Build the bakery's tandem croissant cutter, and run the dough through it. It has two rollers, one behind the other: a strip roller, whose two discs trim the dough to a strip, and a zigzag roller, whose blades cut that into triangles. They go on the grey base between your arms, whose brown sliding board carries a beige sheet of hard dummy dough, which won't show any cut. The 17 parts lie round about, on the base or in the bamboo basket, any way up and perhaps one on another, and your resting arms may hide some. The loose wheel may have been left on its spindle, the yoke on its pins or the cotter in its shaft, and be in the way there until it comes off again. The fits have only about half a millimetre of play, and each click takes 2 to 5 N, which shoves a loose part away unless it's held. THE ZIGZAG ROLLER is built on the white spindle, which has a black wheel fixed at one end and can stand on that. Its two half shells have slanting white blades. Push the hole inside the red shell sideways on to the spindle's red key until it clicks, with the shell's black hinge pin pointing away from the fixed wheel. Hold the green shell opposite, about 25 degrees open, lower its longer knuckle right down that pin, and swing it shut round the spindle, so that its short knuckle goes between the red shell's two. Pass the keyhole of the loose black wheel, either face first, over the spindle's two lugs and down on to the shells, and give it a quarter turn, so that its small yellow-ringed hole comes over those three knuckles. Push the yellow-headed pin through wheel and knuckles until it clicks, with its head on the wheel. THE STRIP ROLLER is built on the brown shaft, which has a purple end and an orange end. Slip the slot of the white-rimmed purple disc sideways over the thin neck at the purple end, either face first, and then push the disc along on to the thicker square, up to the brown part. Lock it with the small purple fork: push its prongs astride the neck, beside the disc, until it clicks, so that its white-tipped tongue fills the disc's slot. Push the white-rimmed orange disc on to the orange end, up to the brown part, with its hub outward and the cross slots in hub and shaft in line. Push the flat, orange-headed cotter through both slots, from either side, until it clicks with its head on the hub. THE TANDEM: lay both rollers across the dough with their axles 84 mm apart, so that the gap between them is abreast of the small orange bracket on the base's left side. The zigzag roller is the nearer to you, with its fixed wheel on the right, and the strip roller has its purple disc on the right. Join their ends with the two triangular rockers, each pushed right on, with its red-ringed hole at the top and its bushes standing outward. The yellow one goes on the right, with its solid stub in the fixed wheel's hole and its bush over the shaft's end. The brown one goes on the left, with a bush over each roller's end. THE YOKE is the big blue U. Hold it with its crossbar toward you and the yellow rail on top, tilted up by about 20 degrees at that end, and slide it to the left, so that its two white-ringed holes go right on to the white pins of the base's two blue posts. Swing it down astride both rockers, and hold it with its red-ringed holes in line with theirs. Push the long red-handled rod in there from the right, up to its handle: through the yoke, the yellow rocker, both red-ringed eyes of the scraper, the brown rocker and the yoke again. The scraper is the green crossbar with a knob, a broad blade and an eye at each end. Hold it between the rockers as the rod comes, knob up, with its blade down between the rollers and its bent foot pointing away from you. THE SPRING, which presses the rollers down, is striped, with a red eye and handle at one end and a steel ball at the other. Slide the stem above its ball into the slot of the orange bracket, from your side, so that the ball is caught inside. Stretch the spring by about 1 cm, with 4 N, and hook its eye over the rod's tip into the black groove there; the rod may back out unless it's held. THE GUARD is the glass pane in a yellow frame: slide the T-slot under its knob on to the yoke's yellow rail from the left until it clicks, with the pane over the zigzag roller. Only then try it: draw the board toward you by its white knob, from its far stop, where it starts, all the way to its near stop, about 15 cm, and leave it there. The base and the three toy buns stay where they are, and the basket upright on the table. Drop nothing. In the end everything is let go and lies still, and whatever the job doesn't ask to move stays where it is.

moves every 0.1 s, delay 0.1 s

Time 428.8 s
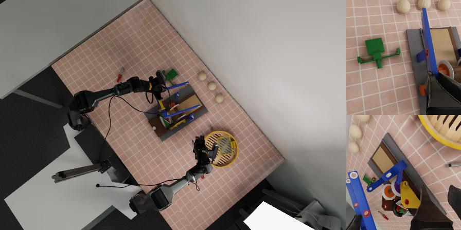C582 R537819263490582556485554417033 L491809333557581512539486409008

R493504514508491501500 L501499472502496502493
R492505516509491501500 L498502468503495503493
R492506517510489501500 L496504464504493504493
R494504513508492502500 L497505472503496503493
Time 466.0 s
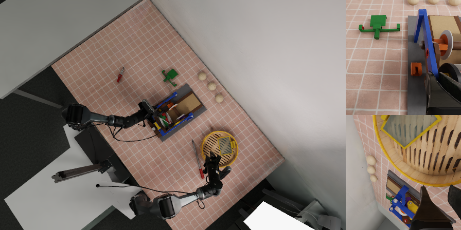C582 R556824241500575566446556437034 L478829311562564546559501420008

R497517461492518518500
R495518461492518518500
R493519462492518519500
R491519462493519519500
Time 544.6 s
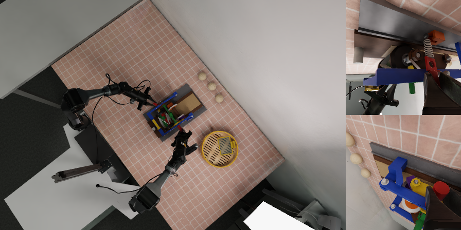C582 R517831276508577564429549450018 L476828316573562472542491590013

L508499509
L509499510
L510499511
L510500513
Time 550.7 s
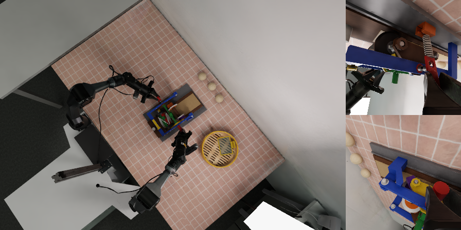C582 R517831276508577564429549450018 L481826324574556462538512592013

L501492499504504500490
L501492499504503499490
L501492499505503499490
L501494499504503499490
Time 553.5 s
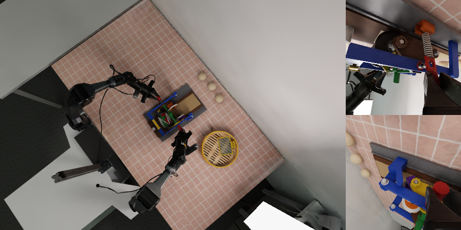C582 R517831276508577564429549450018 L481824324572558462541509591013

L501498500
L501498500
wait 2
L501499498502500501490
L502499497503500502490
L503499496505500503490
L503500496506500504490
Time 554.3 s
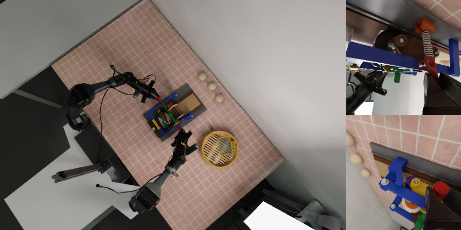C582 R517831276508577564429549450018 L482824324571560463542507591013

L503500496506500504490
L503500496506499504490
L503500496506499504490
L503499496506500504490
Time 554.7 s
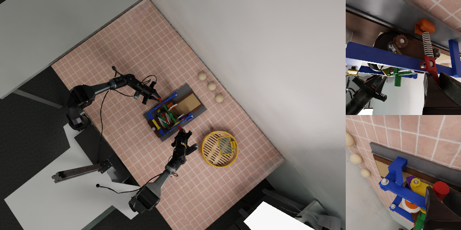C582 R517831276508577564429549450018 L483824322568565466541504591013

L502499498505500503490
L501500499503500502490
hold
hold
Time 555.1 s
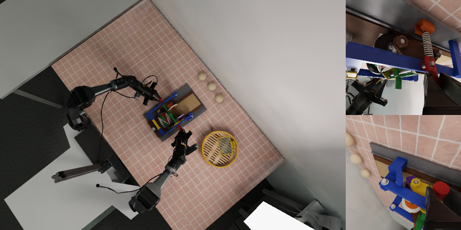C582 R517831276508577564428549450018 L483824322566568468542502591013

hold
L501500499503500501490
L501500498505500502490
L502500497505500503490
L502500497505499503490
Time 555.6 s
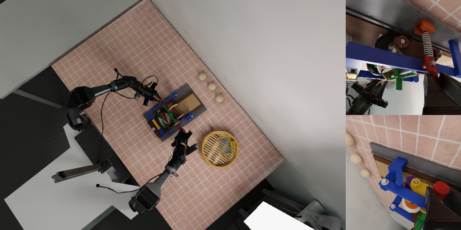C582 R517831276508577564428549450018 L484824321565570470542500591013

L502501497505499503490
L502501497505499503490
L501502498504500502490
L501502499503500501490
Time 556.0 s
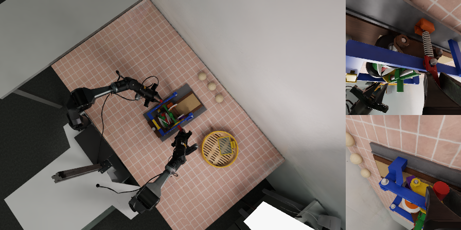C582 R517831276508577564428549450018 L484823320563573474542497591013

L500502500
L500502500
L500502500
L500502500
L500502500
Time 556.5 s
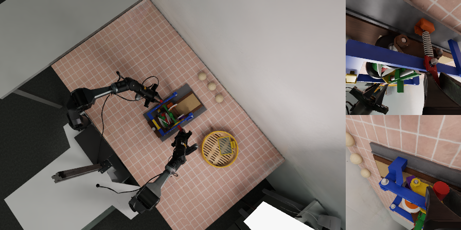C582 R517831276508577564428549450018 L484823320563573474542496591013

L500502501
L500502501
hold
L500503501
L500503501
L499504501
L499505501
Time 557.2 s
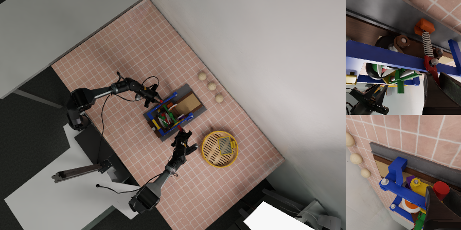C582 R517831276508577564428549450018 L484824320563574475542496591013

L499505502
L499506502
L499505502
L500505501
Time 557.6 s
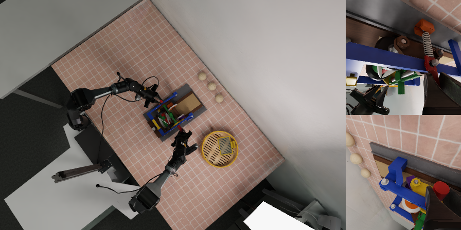C582 R517831276508577564429549450018 L484824319563574475542495591013

L500505501
L499505501
L499505502
L500505501
L500505500
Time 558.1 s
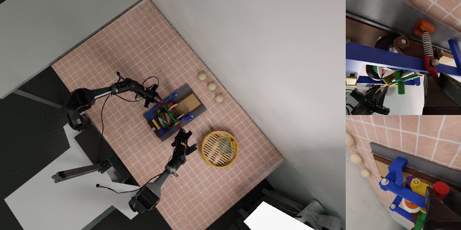C582 R517831276508577564429549450018 L484824319563573475542495590013

L500504500
L500504501
L500504500
L499503500
L500503500
L500503500
L499503500
L499502500
L499502500
L499502500
L499502500
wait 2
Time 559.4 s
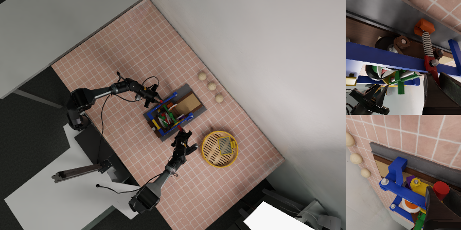C582 R518831276508577564429549450018 L485824320563573475542495591013

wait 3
L499502501
L499502502
L498502502
L498502502
L498503503
L498502502
L498502502
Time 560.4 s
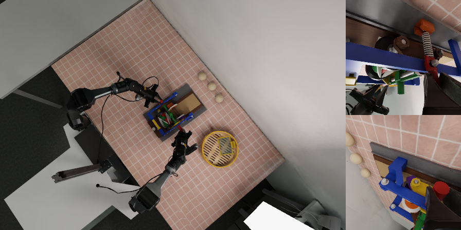C582 R517831276508577564429549450018 L485824320564573475542495591013

L498502502
L498502502
L498502502
L498502502
L498502502
L498502502
L498502501
L499501501
L499501501
L499501501
hold
L499502501
L499503502
L499503501
L499502501
L499502501500500501517
L499502501500500501517
L499502500500500501513
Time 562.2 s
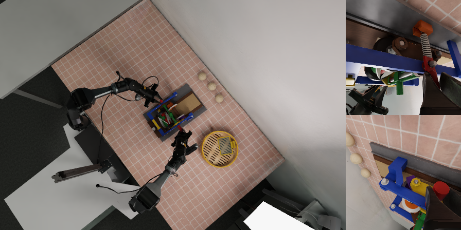C582 R517831276508577564429549450018 L484825322564573476541494591022

L500501491498502501500
L501500489497502501500
L501500489497502501500
L500499490497502501500
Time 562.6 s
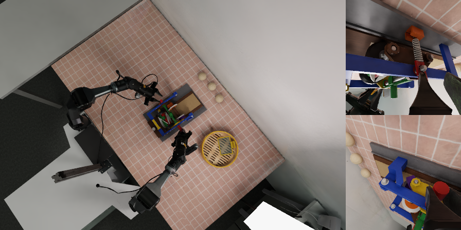C582 R517831276508577564429549450018 L484825324564574478540492591029

L501498492
L501498494
L500498497
L500499499
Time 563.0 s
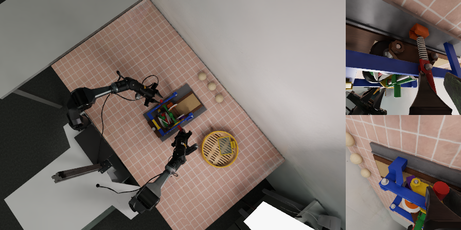C582 R517831276508577564429549450018 L484825322563574476542494591029

hold
hold
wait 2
R500500500500500500517
R500500500500500500517
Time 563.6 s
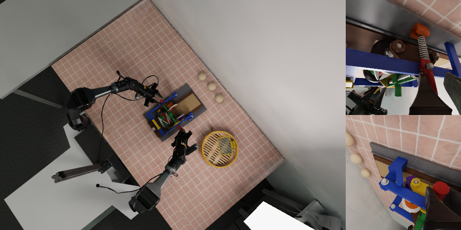C582 R517831276508577564428549450019 L484825322563574476542494591029

R500500500500499499513
R500500500499497497500
R500500500499496497500
R500500499499497497500
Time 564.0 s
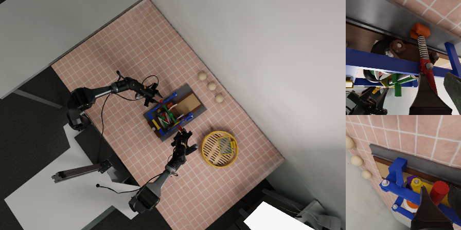C582 R517831276508576564426548453033 L484825322563574476542494591029

R499492492499498498500
R499483485
R505474485501498494518
R514469488503498490518
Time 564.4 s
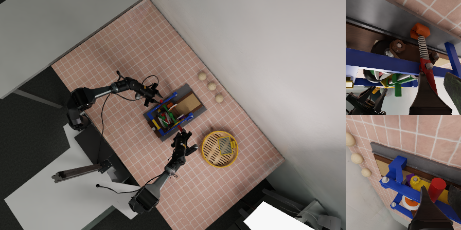C582 R517828275508576564428549451038 L484825322563574476542494591029

R526472496504498483509
R533475503504498479500
R540476508504498475500
R544476509503499474500
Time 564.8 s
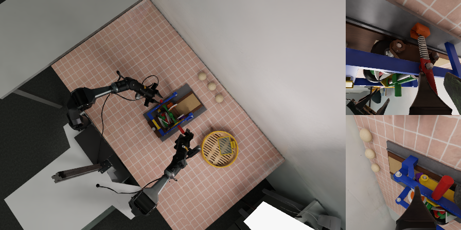C582 R523821274517573567439561449051 L484825322563574476542494591029

R545481507502500474500
R545485505501500475500
R545489503498500474500
R545490501497501474500
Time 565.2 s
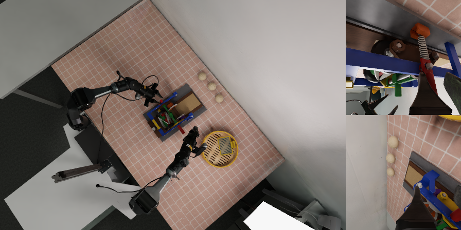C582 R535817277533565569460575448051 L484825322563574476542494591029

R544492499495502475500
R544494497494502475500
R543497494492502476500
R542500492490502475500
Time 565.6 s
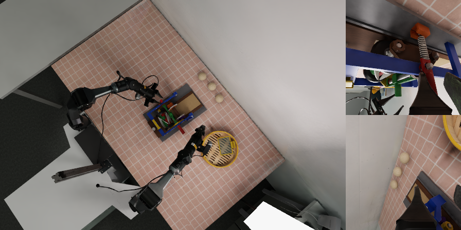C582 R547816277548559565481580443051 L484825322563574476542494591029

R541502490489503476500
R539503489488503476500
R538504487486503477500
R537505485485503478500
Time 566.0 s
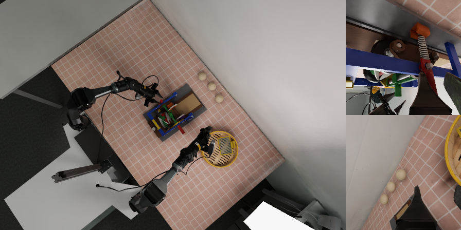C582 R558820275561554558499574432051 L484825322563574476542494591029

R536506483484504479500
R534506482483504480500
R532506481482504481500
R531506479482505481500
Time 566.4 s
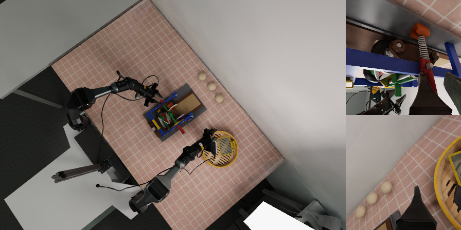C582 R567825271572550548512558420051 L484825322563574476542494591029

R530505478482505482500
R529505477482505483500
R527503477481505484500
R524501478482506485500
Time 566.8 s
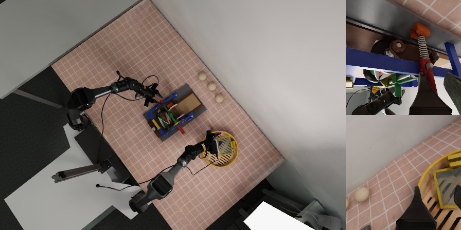C582 R575830266581546536519537409051 L484825322563574476542494591029

R518498483487505488500
R516496484489505490500
R514495485491504491500
R514494486491504491500
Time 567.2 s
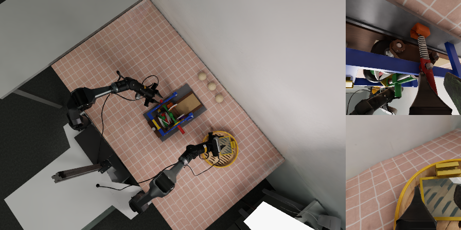C582 R579832261587542527520519404051 L484825322563574476542494591029

R513494486492504492500
R511493489494504493500
R510493489495504494500
R510493489495504494500
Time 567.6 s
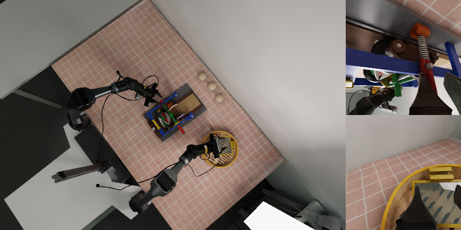C582 R581833259590539522520509402051 L484825322563574476542494591029

R511494488494504493500
R510493489495504494500
R508493491497503495500
R506492493499503496500
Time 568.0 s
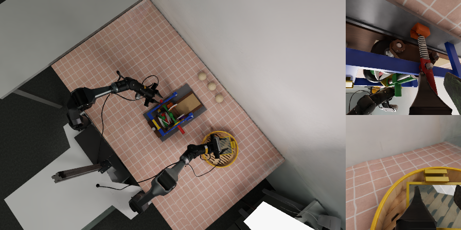C582 R583833257591537518519502402051 L484825322563573476542494591029

R505492494500503497500
R505492495501502497500
R505492495501502497500
R504493496501502498500
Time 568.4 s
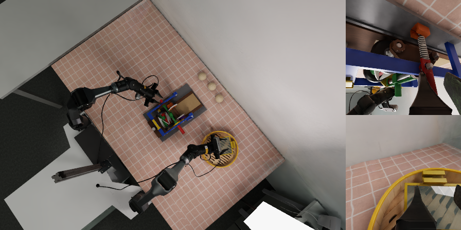C582 R583833256592536517518500402051 L484825322563573476542494591029

R503494498
R501496500
hold
hold
